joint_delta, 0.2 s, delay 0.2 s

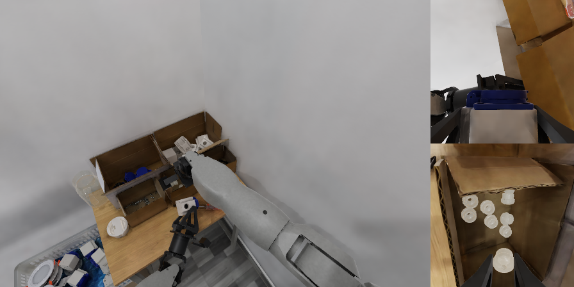R joints -34 0 52 66 65 -13 63, 630 186 110, 36 24 -90, 75 50 43, 20. L joints -8 31 -37 -85 -87 34 -34, 489 151 105, 93 -28 24, 34 44 -83, 64. Torso joints -205. Base. Camera 158 57 836, 67 1 -75, 1 -100 0

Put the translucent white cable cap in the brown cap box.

R490509507472485507488488 L500502502497502499504459 B500500500
